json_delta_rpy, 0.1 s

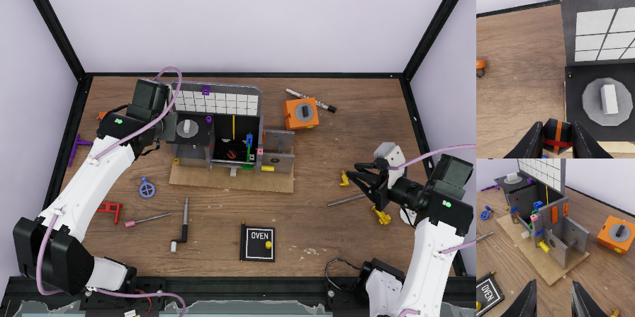R 214 -244 267, 65 66 -37, 71 -70 0, 23. L 369 213 248, 68 1 -73, -9 -99 -9, 20. Camera -178 25 979, 51 -1 -86, 0 -100 1

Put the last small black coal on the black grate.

{"right": {"grip": 0.23}, "left": {"position": {"x": -10.3, "y": -20.9, "z": -12.3}, "rotation": {"roll": 1.2, "pitch": -1.7, "yaw": 0.2}, "grip": 0.17}}
